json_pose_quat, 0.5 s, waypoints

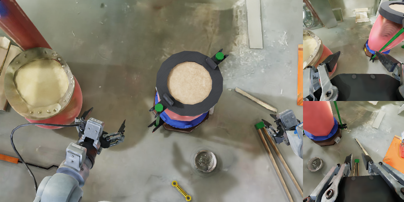R 402 -293 147, 48 34 -81, 66 -75 7, 31. L 306 198 246, 81 -15 -57, -18 -98 1, 101. Camera 133 39 1247, 23 4 -97, 18 -98 0
{"right": {"position": [0.402, -0.293, 0.147], "rotation": [0.077, -0.886, -0.344, -0.300], "gripper": 0.031}, "left": {"position": [0.306, 0.198, 0.246], "rotation": [0.045, 0.883, -0.077, 0.461], "gripper": 0.101}}

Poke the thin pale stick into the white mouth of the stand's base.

{"right": {"position": [0.476, -0.350, 0.044], "rotation": [0.091, -0.808, -0.567, -0.133], "gripper": 0.030}}
